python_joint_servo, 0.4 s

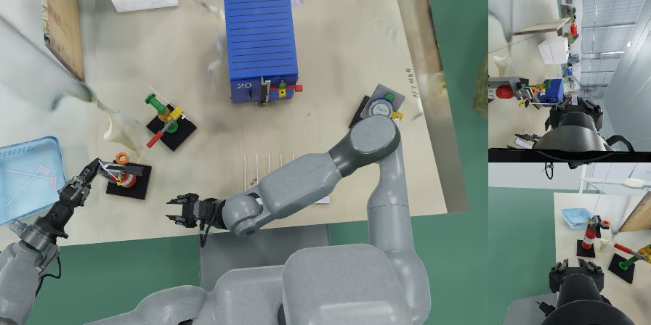R joints 21 83 -80 113 95 -26 34, 266 291 156, 16 69 -71, 99 -14 8, 33. L joints 47 33 41 -106 -152 27 69, 365 421 387, 81 -59 -5, 2 -5 100, 19. Camera 109 85 1492, 20 -1 -98, -8 -100 0
right.servo_j([0.360, 1.455, -1.392, 1.976, 1.659, -0.445, 0.597])
right.gripper.move(0.033)
left.servo_j([0.815, 0.583, 0.708, -1.856, -2.658, 0.479, 1.207])
left.gripper.move(0.019)

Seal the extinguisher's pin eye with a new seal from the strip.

right.gripper.move(0.034)
left.servo_j([0.792, 0.582, 0.748, -1.879, -2.723, 0.499, 1.188])
left.gripper.move(0.000)
